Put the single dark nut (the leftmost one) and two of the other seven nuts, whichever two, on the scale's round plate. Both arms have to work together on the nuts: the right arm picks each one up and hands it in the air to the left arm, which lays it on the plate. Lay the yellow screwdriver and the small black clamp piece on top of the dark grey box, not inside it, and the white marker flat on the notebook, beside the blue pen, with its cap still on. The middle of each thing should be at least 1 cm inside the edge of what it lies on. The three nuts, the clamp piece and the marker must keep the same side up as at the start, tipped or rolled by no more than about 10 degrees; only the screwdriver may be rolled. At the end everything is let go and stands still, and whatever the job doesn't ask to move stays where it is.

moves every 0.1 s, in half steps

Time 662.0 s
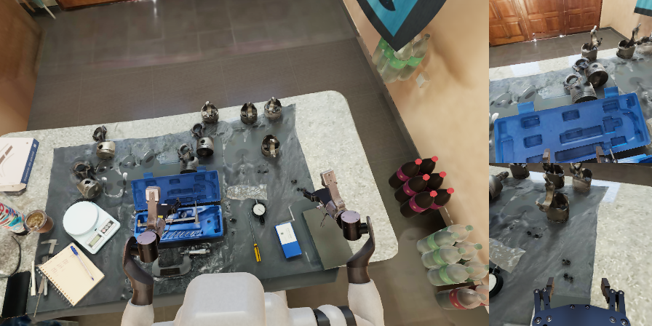C564 R566780362473559576594497535071e591763236 L424781350501558582600503497071e414772224

R482506483492502499460 L478502487500498500460
R463514464486502496460 L457506476498496500460
R448514456484502496471 L440508467498496500460
R448516454482502495490 L438508465498496500476
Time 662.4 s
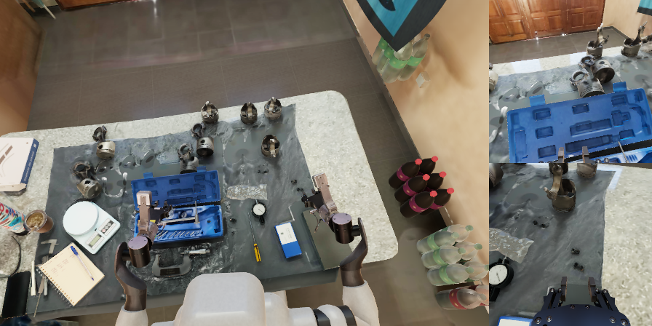C564 R561783357477566571594497533032e589764235 L418782347500558581600502498028e412771219

R446514456482502497500 L435510462498494502488
R445512458484502498500 L436508465498494500500e460470456
R450516454483502493500 L436508465496496499500e458466456
R453520451481502491500 L431510462495496503500
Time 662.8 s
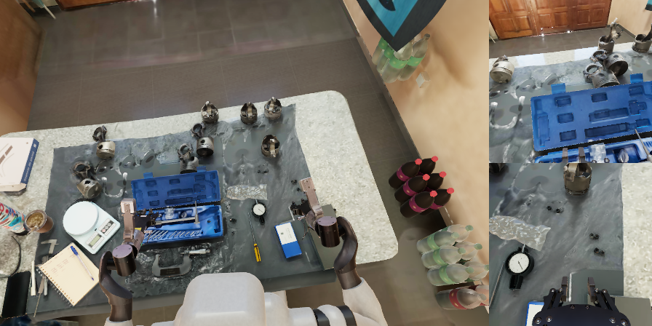C564 R549787347480576562595501530030e594761238 L404783339498560580600502501016e405765210

R451520450481502491500e532476531 L435512462498494502500
R450516454483500493500 L435512462498494500500
R449512458485500494500 L435512462496494499500e475466462
R445512458484502496500e483512532 L433512462496494499500e475464464
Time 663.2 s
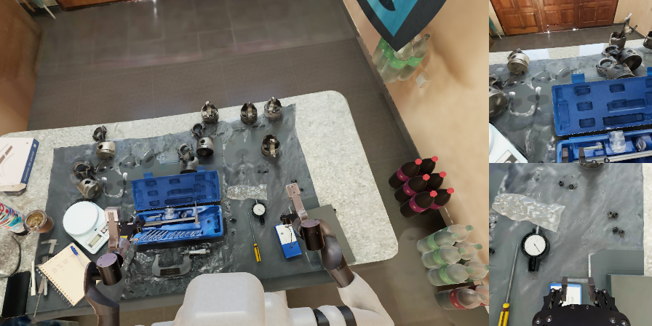C564 R540791337485585551596500528030e597758245 L392785332496561579600501505016e401759202

R446514456484502496500e491504537 L433512462496496501500
R447514458484502496500 L435512462496496501500
R447514458482502495500 L434510464496494499500
R463514462483500490500e569356651 L434510464498494500500
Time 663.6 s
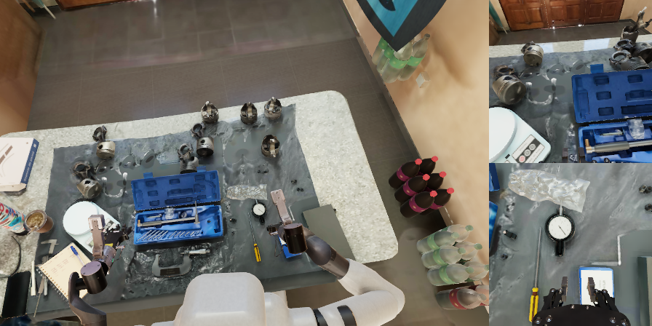C564 R527795326487591539597503525030e603748262 L379786325494562578600501507016e399754196

R469514465486502488500e524376639 L435510462498494500500
R464516467485502490500e490400624 L435512460496494499500
R462516468487502492500 L435510462496494499500
R458516472489502494500 L434510464498494502500
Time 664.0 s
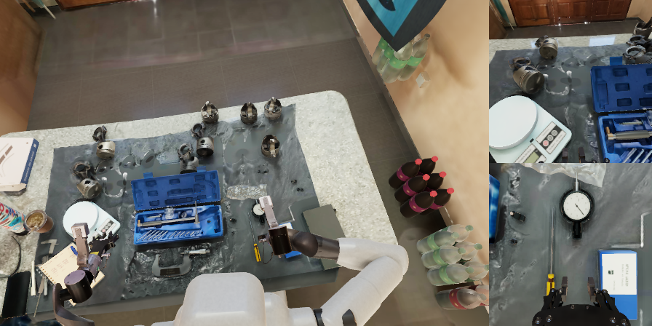C564 R521799319492595529597501523030e604731283 L369788319492563577599501510016e398750192

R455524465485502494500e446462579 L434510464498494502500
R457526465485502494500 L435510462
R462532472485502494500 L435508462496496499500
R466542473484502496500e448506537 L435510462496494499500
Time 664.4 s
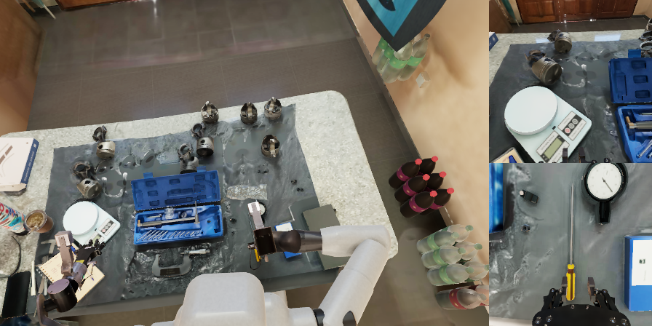C564 R511806310496599516598501521030e593727296 L355790311489565576599501513016e396746189

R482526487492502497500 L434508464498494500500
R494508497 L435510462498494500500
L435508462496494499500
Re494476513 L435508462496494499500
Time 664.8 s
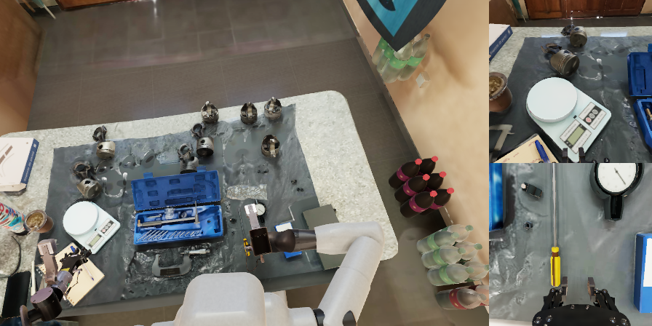C564 R509808309497599513598500520030e589727299 L343792304487566574599500517016e394743189

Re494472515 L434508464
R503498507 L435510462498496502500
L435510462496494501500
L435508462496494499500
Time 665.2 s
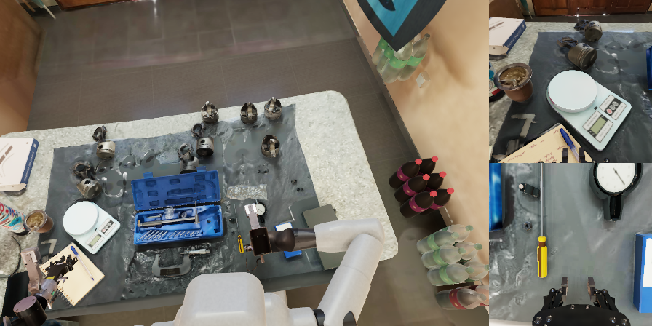C564 R509808309497599514598500520030e589724300 L330793297485567573598500520016e392740189

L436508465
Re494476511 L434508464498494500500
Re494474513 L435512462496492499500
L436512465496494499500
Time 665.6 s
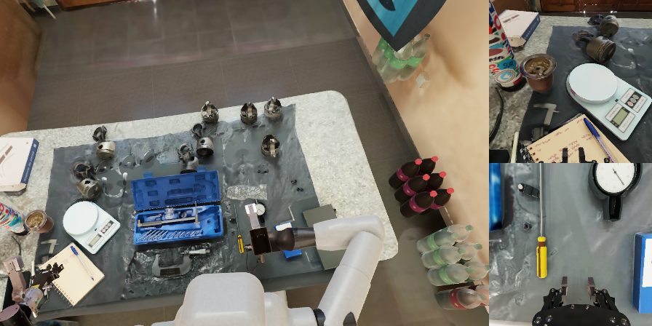C564 R510808309497599514598500520030e588722301 L319795291484568571597500523016e388738191

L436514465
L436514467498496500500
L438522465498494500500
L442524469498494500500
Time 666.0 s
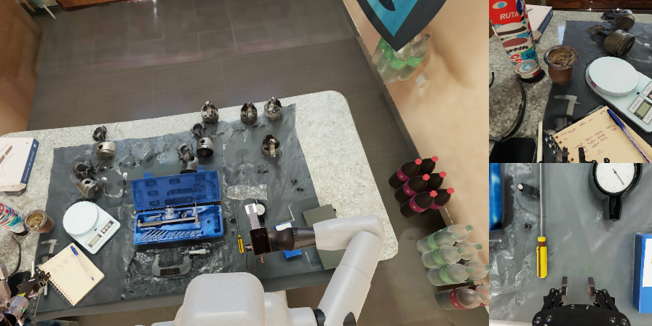C564 R510808309497599514598500520030e588721302 L306799283482569570597500526016e384736195

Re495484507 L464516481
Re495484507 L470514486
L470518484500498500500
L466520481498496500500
